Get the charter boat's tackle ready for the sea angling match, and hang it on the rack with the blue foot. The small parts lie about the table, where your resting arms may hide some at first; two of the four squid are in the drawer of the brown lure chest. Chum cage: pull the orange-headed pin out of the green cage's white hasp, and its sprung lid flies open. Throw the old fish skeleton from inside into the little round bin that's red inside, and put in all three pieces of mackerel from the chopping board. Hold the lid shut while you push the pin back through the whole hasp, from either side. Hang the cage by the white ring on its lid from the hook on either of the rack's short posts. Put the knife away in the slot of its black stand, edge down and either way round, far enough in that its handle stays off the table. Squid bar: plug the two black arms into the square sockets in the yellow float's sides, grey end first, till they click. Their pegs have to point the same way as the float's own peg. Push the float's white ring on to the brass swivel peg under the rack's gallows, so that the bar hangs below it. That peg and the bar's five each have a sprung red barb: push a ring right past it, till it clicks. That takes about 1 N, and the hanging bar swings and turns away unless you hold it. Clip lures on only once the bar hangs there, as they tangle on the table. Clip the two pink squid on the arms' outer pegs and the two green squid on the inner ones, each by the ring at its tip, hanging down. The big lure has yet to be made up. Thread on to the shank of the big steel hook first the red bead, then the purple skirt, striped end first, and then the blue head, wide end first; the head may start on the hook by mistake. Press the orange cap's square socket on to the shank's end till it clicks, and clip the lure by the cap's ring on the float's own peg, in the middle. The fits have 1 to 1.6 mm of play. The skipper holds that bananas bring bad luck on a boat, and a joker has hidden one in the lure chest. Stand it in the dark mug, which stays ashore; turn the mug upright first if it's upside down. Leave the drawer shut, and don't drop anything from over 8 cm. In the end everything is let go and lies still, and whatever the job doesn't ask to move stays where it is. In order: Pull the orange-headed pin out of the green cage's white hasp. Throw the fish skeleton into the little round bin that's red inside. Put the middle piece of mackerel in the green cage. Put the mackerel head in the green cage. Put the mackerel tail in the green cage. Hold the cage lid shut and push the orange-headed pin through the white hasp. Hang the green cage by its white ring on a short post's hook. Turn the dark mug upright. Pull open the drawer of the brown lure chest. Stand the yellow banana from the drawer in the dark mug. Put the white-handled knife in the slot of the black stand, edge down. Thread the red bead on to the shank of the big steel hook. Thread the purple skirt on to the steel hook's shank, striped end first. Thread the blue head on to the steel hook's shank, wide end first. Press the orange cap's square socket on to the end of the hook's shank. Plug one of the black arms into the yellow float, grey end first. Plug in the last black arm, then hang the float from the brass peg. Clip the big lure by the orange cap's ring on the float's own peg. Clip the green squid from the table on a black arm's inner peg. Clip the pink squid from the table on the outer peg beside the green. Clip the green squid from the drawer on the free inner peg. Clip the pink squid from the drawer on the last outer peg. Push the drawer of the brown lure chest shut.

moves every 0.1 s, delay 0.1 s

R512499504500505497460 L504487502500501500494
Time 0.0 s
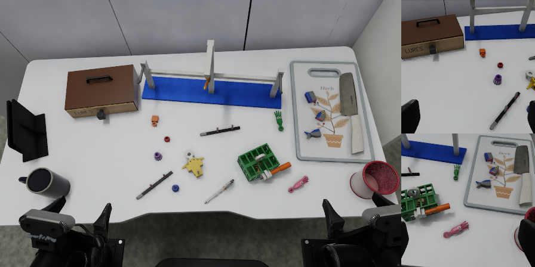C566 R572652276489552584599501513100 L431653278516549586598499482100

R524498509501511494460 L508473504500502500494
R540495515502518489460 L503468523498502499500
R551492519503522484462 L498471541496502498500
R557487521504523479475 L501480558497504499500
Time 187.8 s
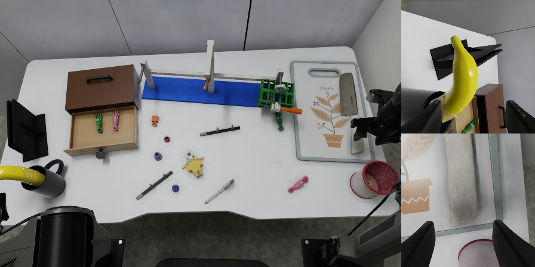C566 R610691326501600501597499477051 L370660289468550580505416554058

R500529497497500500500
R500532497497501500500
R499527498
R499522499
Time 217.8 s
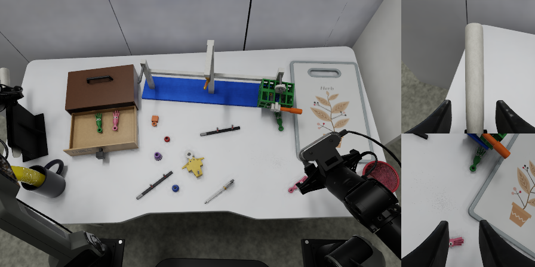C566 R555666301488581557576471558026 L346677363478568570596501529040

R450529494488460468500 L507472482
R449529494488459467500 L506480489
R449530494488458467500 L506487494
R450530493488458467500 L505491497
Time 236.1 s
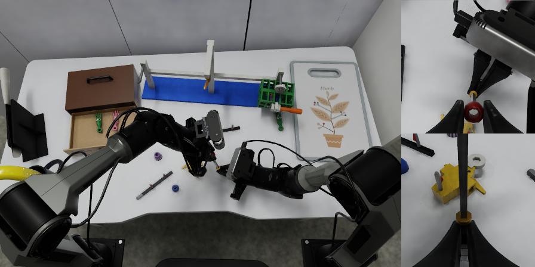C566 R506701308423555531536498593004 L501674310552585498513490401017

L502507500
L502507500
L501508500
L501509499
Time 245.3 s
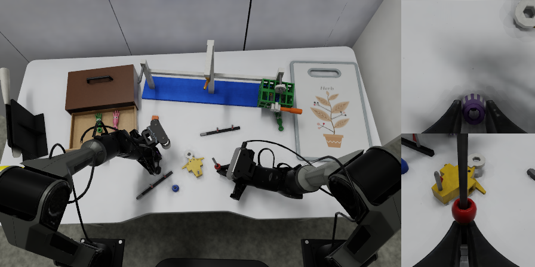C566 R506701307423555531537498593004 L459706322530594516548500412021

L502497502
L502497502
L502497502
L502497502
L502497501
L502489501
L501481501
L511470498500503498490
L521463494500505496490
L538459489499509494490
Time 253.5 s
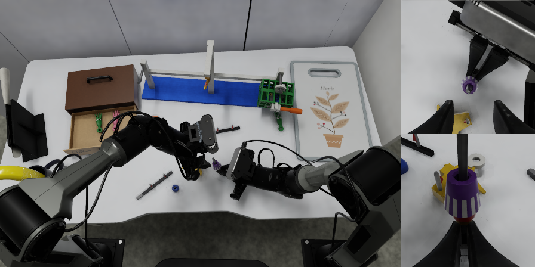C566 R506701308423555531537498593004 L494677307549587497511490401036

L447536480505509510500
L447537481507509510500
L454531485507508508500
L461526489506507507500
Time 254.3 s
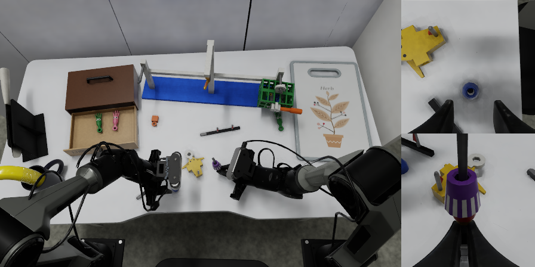C566 R506701308423555531537498593004 L470696295535594496497497400036

L497498502
L497498502
L497498502
L497498502
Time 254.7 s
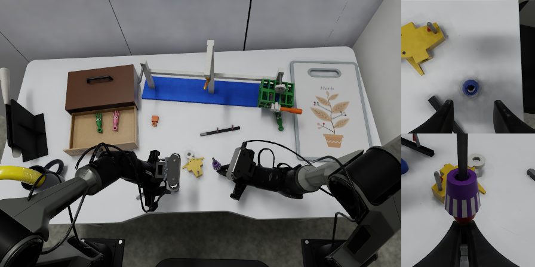C566 R506701308423555531537498593004 L470695296535594497497498400036

L497498502
L497498502
L498498501
L498498501
L498498501
L498498501
L498498501
L498499501
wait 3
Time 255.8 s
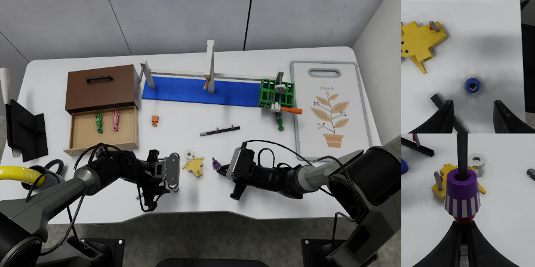C566 R506701308423555531537498593004 L469695296535594498497499400036

L502506500
L504513500
L508522500
L511529499
L511528499498500500500
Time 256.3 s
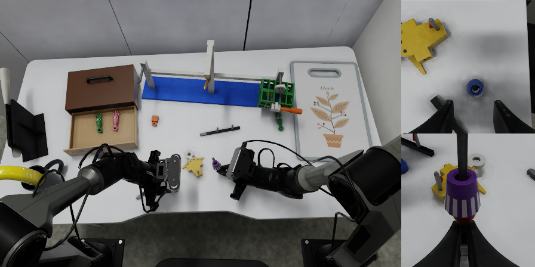C566 R506701308423555531537498593004 L471700297535594499497500400036

L510524499
L508518499
L507515498
L505510497
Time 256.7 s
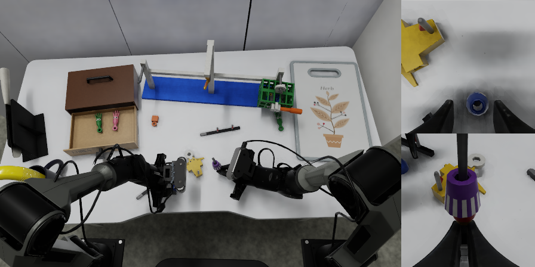C566 R506701308423555531537498593004 L473706297535594499497500400036

L503507497
L502505497498500500464
L501504497498500500464
L501504497498500500480
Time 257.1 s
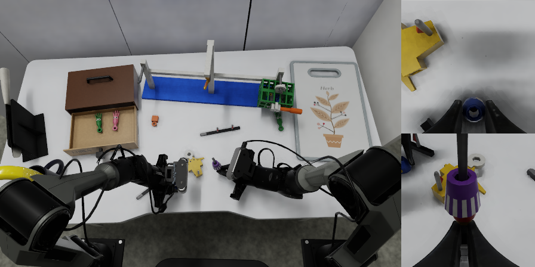C566 R506701308423555531537498593004 L474707297535594499497500400020

L501504497499500500481
L501504497499500500481
L501504497498500501481
L500504497
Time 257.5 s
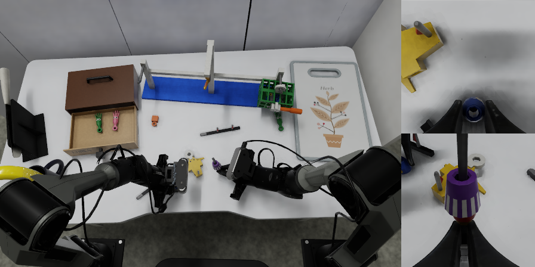C566 R506701308423555531537498593004 L474707297536593499496500400020

L500503497
L501500498
L501496498
L501497498
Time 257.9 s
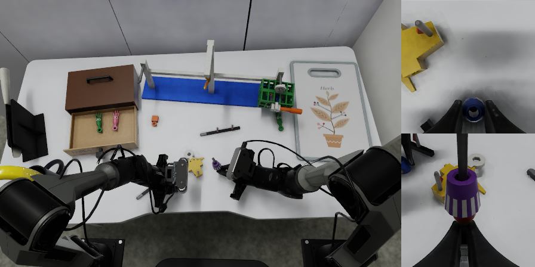C566 R506701308423555531537498593004 L474707297535594499497500400020

L502497498
L503498499
L504498499
L504498500
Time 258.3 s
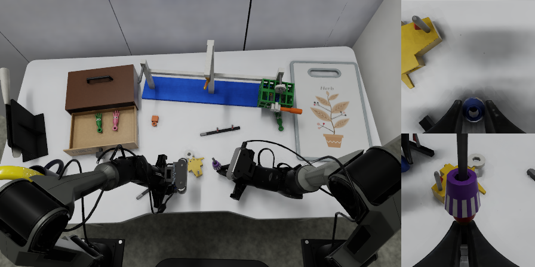C566 R506701308423555531537498593004 L473707297534594498497499400020

L504498500
L504498500
L504498499
L504498500
L503498499
L503498499
L503498499
L503498500
L503498500
L502498500
L502499499
L502499500
L502499499
L502499499
L502499500
L502499499
L502499499
L502499500
L502499500
L502499499
L502490500
L502481500
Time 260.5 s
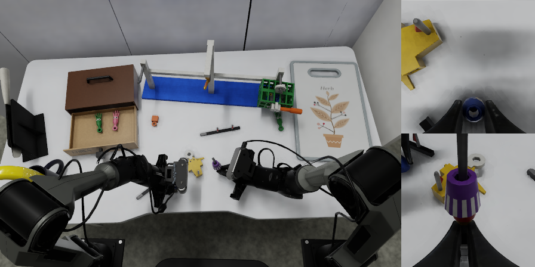C566 R506701308423555531537498593004 L473707297534594498497499400020

L511467504499498497490
L519457508498496495490
L531450514496494492490
L539447518495493491490
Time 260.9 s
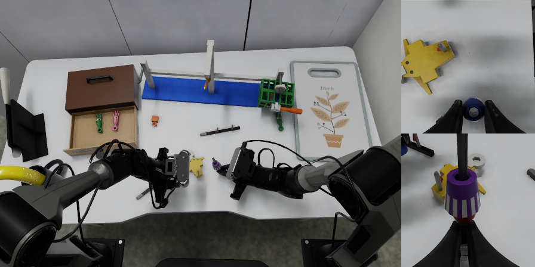C566 R506701308423555531537498593004 L479694300539592498500498400020

L543446520495492490490
L544446520494491489490
L541454518494492490490
L538462515493493491490
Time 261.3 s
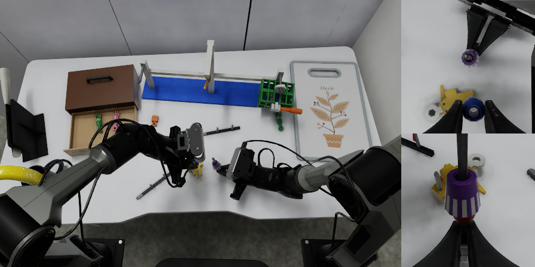C566 R506701308423555531537498593004 L492675308550587500509495401020

L528483508494495494490
L519501502495497497490
L511509499496498499490
L508506499
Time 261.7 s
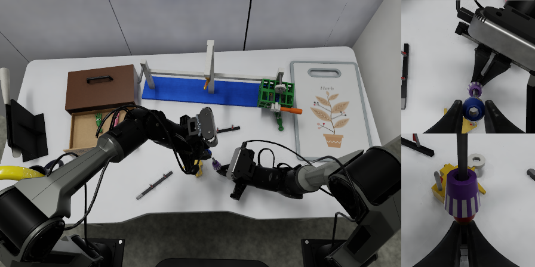C566 R506701308423555531537498593004 L499672310553585497512490401020

L506503500
L505501500
L505501500
L505502500
L505502500
L505502500
L504502500
L504502500
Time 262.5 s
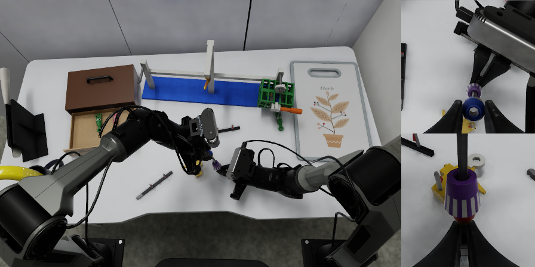C566 R506701308423555531537498593004 L499672310554584497512489401020

L504501500
L503501500
L503501500
L503501500
L503501500
L503501500
L502501501
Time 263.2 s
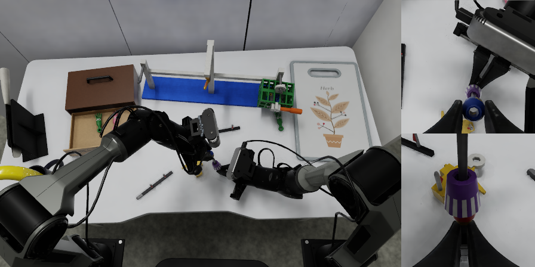C566 R506701308423555531537498593004 L500672310554584497513488401020

hold
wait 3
L501501501
L501503500
L502505500
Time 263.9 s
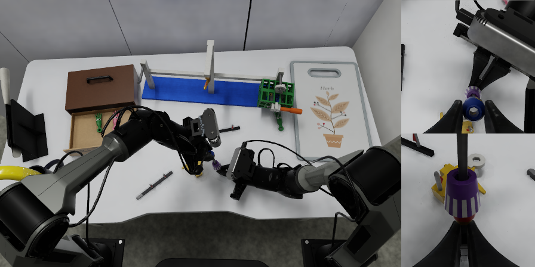C566 R506701308423555531537498593004 L500673310554584497513488402020

L502507499
L502509498
L501509497
L500509497
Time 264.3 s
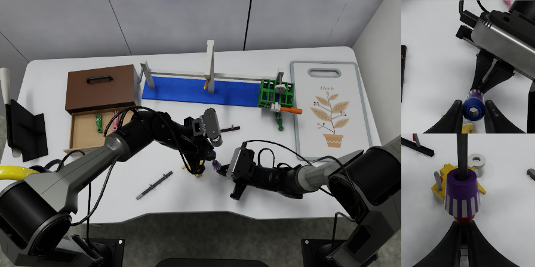C566 R506701308423555531537498593004 L501674311555584498514488402020

L500509497
L500511496
L501511496
L500509496
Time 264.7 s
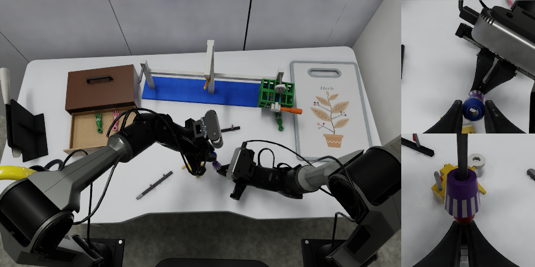C566 R506701307423556531537498593004 L502676311555583498514488402020

L500511496
L500514496
L500515495
R499497501 L500500500500500500490
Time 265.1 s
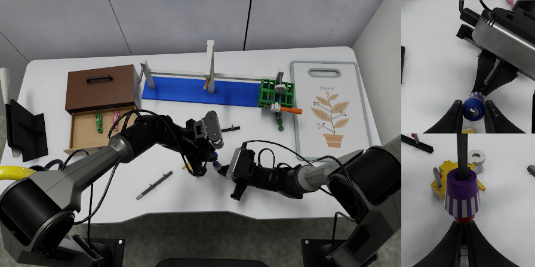C566 R507702307424557531537499593004 L502677311556583499515489402020

R498496501 L500500500
R498496501
R498496501
R498496501 L499502499
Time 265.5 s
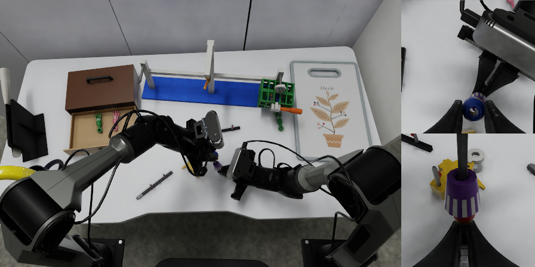C566 R507702307424557531537499593004 L503677311556583499515489402020

R498497501 L496494498
R498497501 L493486497
R499497501 L491484496
R499498501 L490483495
L492487498
L494491499
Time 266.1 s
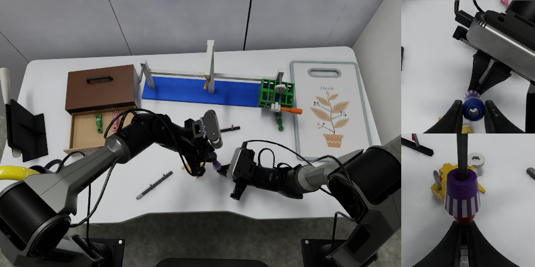C566 R506701308423555531537499593004 L501673310556583498514488402020

L496497500
L497501500
L498504500
L498507500
L498506500
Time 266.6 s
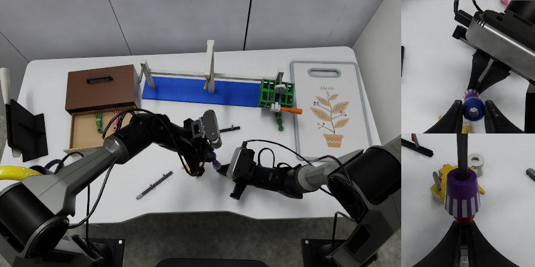C566 R506701308423555532537499593004 L501674310556583499515488402020

L498504500
L498503499
L498502499
L498502499
L498502499
L498502499
L498502499
L498502499
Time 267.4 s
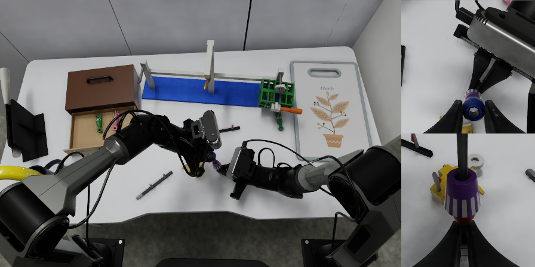C566 R506701308423555532537498593004 L501674310556583499515489402020

L498501499
hold
hold
hold
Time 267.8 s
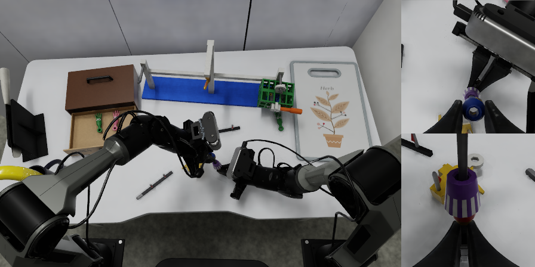C566 R506701308423555532537498593004 L500675310555583498514489402020

hold
L500500502
L501501503
L501501503
L501501503
L500500502
L500500502
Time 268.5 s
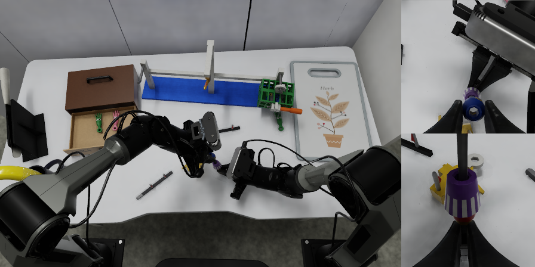C566 R506701308423555532537498593004 L500676310555583498514489402020

L500500502
L501500502
L501500502
hold
hold
L500500502
hold
L500499502
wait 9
L501501500
L501502500
L501503500
L502504500
L502507500
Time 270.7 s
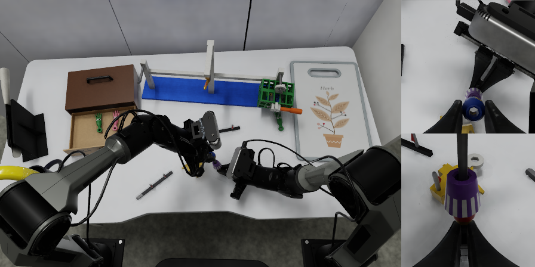C566 R506701308423555532537498593004 L501676311556583498514489402020

L502509499
L501508498
L501510498
L501512497
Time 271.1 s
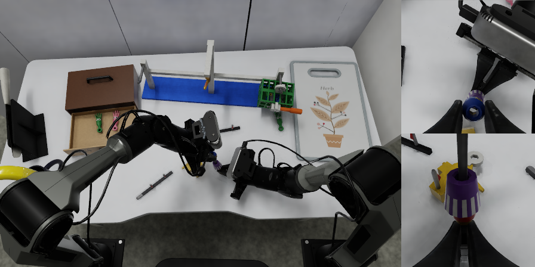C566 R507701308424556532538499593004 L502677311557582499514489402020

R499498500 L501514497
R498498500 L501515497
R497497499 L500500500500500500490
R497496499 L500500500
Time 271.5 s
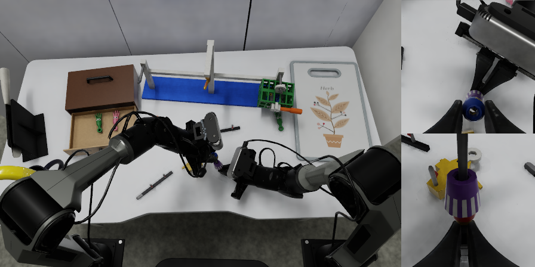C566 R507702308424557532538499592004 L502678311557582499514489402020

R497497499
R497498499
R498498499
R498498499 L500503500
R498498499 L500506499
R498498498 L501508499
R498498498 L501511499
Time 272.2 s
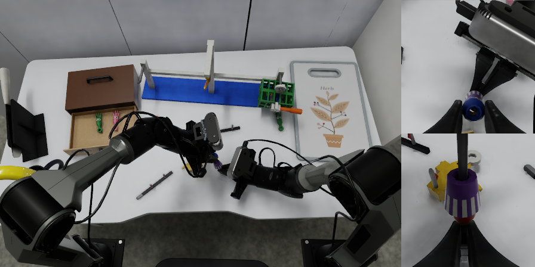C566 R507701308424556532538499592004 L502679311557582499514489402020

R498498499 L501513499
R497498498 L501512499
R497497498 L500514498
R496497498 L500514498
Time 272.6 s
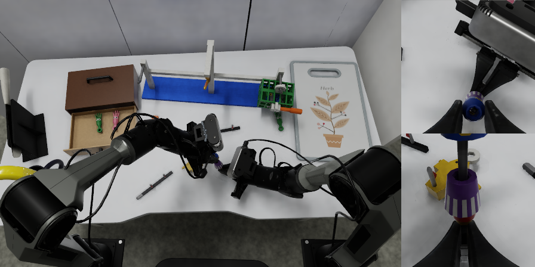C566 R507702308424557532539499592004 L503680311558582499514489402020

R497498498 L500513498
R498499498 L500510498
R498499498 L499508499
R498499498 L499505499
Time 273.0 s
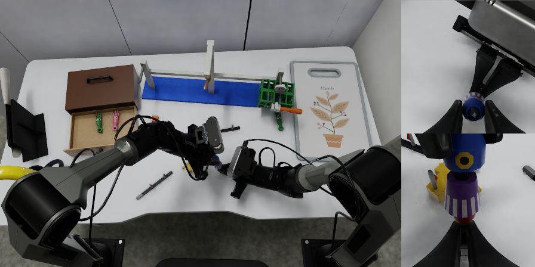C566 R507701308424556532538499592004 L503683311557582499514489402020

R498499498 L499504499
R498499498 L498504499
R499499498 L498504499
R499500498 L498504499
R499500498 L499504499
R499500498 L499504499
R499500498 L499504499
R500500498 L499504499
L499504499
L499503500
L499502500
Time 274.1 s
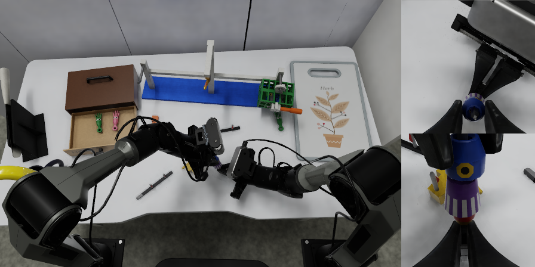C566 R506701308423555532538498593004 L503684310557582499514489402020

hold
hold
L500501499500500500518
L501500498500501500518
L501500499500501500514
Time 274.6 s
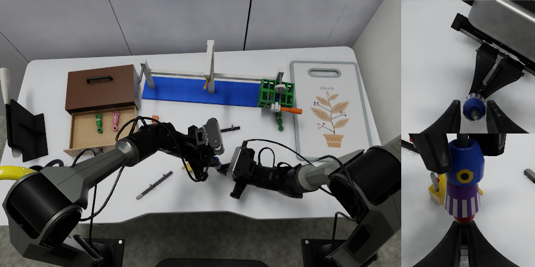C566 R506701308423555532537498593004 L503684311557582500515490402036

L500500497
L499491497
L497483498
L492473499499499500500
